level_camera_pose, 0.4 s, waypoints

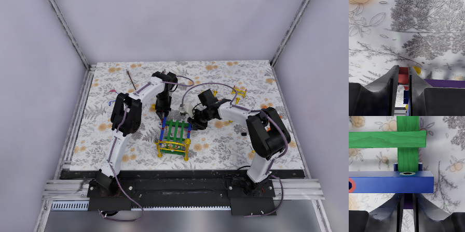R 82 913 473, -59 80 7, 16 3 99, 11. L -75 923 535, -2 100 -6, 99 1 -11, 12. Camera 949, -2 86 51, 100 2 0
R521728368441580507516503599011 L481731384498600494599501489012

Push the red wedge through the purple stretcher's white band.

R521728368441580508516502599000 L481731382499600495599501489000
